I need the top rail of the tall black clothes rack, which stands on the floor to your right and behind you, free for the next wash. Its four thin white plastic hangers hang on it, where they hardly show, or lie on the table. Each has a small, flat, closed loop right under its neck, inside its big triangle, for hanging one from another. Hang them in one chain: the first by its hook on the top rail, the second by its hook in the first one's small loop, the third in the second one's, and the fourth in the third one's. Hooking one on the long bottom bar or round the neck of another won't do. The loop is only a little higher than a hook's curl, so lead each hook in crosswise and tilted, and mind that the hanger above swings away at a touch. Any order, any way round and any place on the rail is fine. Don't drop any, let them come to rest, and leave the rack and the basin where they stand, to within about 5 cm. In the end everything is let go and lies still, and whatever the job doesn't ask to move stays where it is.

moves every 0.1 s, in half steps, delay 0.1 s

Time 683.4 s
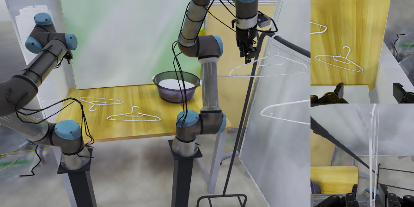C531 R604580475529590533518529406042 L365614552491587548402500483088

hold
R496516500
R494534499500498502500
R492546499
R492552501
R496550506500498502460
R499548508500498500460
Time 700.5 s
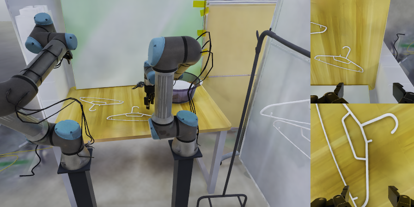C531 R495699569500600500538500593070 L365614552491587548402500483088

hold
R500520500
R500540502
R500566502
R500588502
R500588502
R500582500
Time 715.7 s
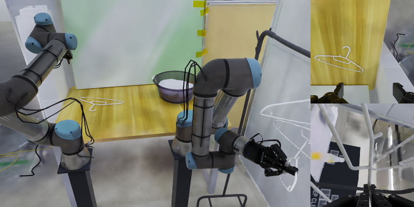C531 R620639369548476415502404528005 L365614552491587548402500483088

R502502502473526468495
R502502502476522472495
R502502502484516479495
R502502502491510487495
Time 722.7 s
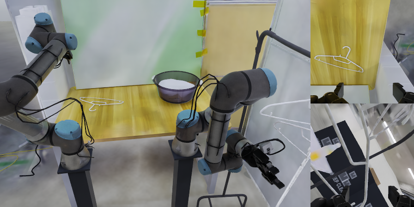C531 R610651370518483403452412507070 L365614552491587548402500483088

R353510483530548476500
R319504463537560469500
R296502465541568465500
R281502473541572463500
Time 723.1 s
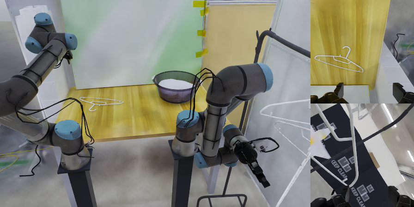C531 R591652369497494400445417506070 L365614552491587548402500483088

R272504489541574463500
R269506502541574463500
R272508517539572463500
R275512529539570463500
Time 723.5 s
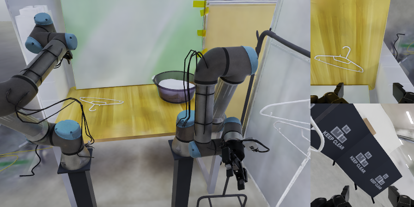C531 R568652367471511405436424510070 L365614552491587548402500483088

R278516543537568463500
R279520553535566463500
R281526570535564463500
R286530582533564463500
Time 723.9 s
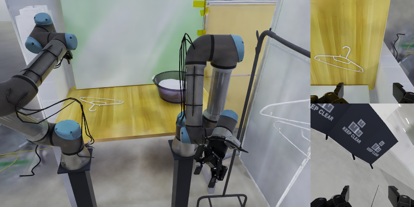C531 R537653372447534422428433520070 L365614552491587548402500483088

R291534599531562463500
R298538611529560462500
R307540624527558464500
R312542633525556464500
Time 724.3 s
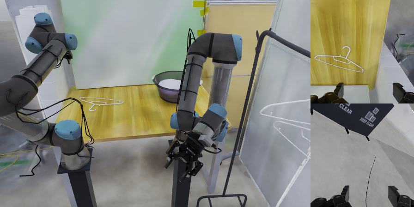C531 R515656382437549440426440529070 L365614552491587548402500483088

R323544644521552464500
R331546652519550465500
R340546661517548465500
R349548668517548467500
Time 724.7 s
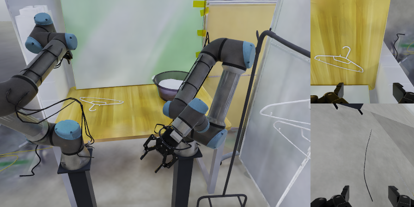C531 R490662400434565463425448542070 L365614552491587548402500483088

R359548677515546467500
R364546681513546467500
R374544688511544469500
R379542692509542469500
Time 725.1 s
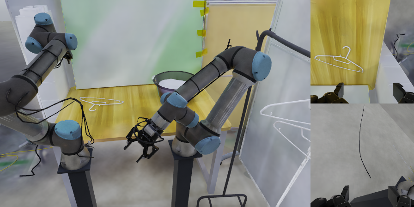C531 R475667419437575478428454552070 L365614552491587548402500483088

R387542697507542470500
R395540702505540470500
R402538706503538470500
R410538709503536470500
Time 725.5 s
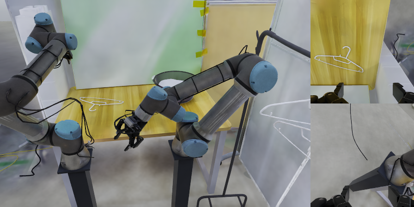C531 R459673445445583492433462564070 L365614552491587548402500483088

R418536714500534472500
R425534716498534472500
R431532719496532474500
R437532721496532474500
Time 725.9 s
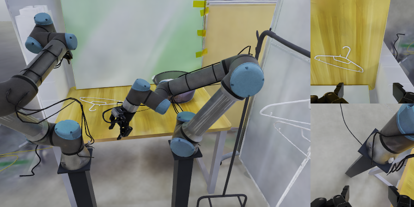C531 R449677470455589500439469573070 L365614552491587548402500483088

R443530722496532476500
R447530722494530475500
R451530725494530475500
R453532725494528475500
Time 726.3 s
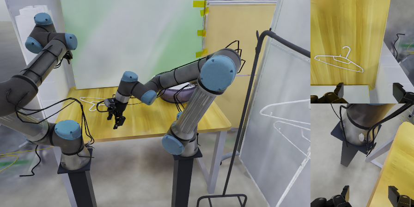C531 R442680497464593504447476581070 L365614552491587548402500483088

R455532725494528477500
R457534727494528477500
R459534725494526477500
R459534725494526479500
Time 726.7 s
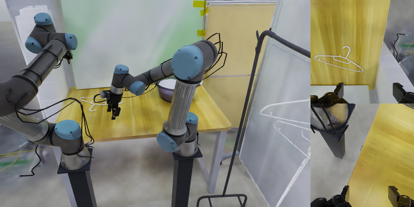C531 R436683520473596505454482587070 L365614552491587548402500483088

R461534725492526479500
R463536726492526479500
R465536728492526479500
R465538726494526481500
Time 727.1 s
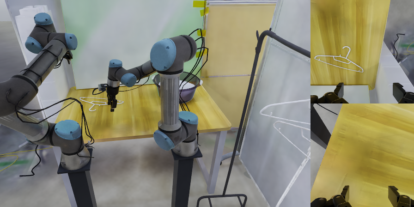C531 R431687551483598505463489592070 L365614552491587548402500483088

R467540726494526481500
R469544726494526481500
R471548722494526481500
R473554719494526481500
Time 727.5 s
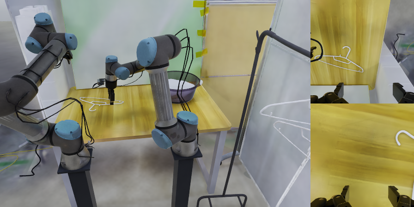C531 R426691578490599504473494596070 L365614552491587548402500483088

R475556699493522483500
R479556681493520485500
R481550649495516488500
R486546621495514490500
